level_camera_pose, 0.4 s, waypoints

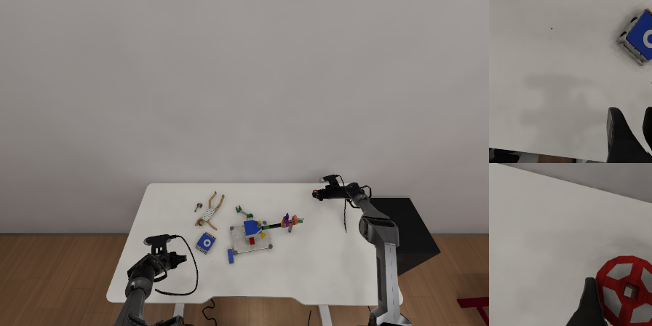R 373 969 647, -41 78 47, 88 21 42, 52. L -281 833 274, 1 91 41, 99 -7 14, 20. Camera 1019, -1 75 67, 100 2 0
R593742412459578547588521542052 L430708318501591541599493514020

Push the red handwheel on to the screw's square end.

R584740390434568530569572490011 L430708318501591541599492515020
